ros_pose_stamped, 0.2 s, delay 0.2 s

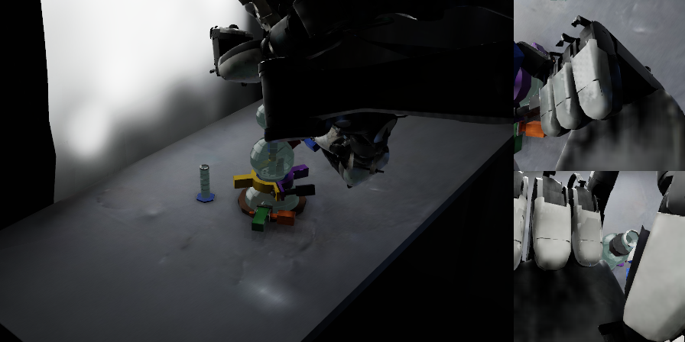R 489 115 379, 57 -82 0, -50 -35 79, 31, tips 43 102 69, 46 45 74, 27 74 5, 40 74 -9, 51 73 -27. L 387 14 145, 93 21 -31, -16 -52 -84, 15, tips 36 -93 67, 35 -51 69, 12 -75 5, 24 -76 -10, 38 -77 -26. Camera -248 942 737, 56 -66 -51, -76 -65 0
right_pose: {position: {x: 0.4893, y: 0.1150, z: 0.3792}, orientation: {x: 0.707, y: -0.020, z: 0.417, w: 0.571}}
right_gripper: {position: 0.0310}
right_thumb: {thumb_x: 0.0431, thumb_y: 0.1018, thumb_z: 0.0687}
right_index: {index_x: 0.0456, index_y: 0.0448, index_z: 0.0740}
right_middle: {middle_x: 0.0269, middle_y: 0.0744, middle_z: 0.0045}
right_ring: {ring_x: 0.0404, ring_y: 0.0743, ring_z: -0.0088}
right_little: {little_x: 0.0513, little_y: 0.0729, little_z: -0.0271}
left_pose: {position: {x: 0.3874, y: 0.0142, z: 0.1455}, orientation: {x: -0.735, y: 0.335, z: -0.467, w: 0.359}}
left_gripper: {position: 0.0150}
left_thumb: {thumb_x: 0.0362, thumb_y: -0.0929, thumb_z: 0.0670}
left_index: {index_x: 0.0347, index_y: -0.0508, index_z: 0.0687}
left_middle: {middle_x: 0.0123, middle_y: -0.0746, middle_z: 0.0049}
left_ring: {ring_x: 0.0242, ring_y: -0.0764, ring_z: -0.0097}
left_little: {little_x: 0.0380, little_y: -0.0775, little_z: -0.0258}

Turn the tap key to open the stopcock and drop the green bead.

right_pose: {position: {x: 0.4894, y: 0.1148, z: 0.3790}, orientation: {x: 0.707, y: -0.021, z: 0.417, w: 0.571}}
right_gripper: {position: 0.0349}
right_thumb: {thumb_x: 0.0429, thumb_y: 0.1011, thumb_z: 0.0688}
right_index: {index_x: 0.0456, index_y: 0.0455, index_z: 0.0738}
right_ring: {ring_x: 0.0403, ring_y: 0.0743, ring_z: -0.0089}
left_pose: {position: {x: 0.3873, y: 0.0140, z: 0.1447}, orientation: {x: -0.737, y: 0.338, z: -0.464, w: 0.358}}
left_gripper: {position: 0.0348}
left_thumb: {thumb_x: 0.0357, thumb_y: -0.0983, thumb_z: 0.0686}
left_index: {index_x: 0.0350, index_y: -0.0470, index_z: 0.0702}
left_little: {little_x: 0.0379, little_y: -0.0774, little_z: -0.0259}
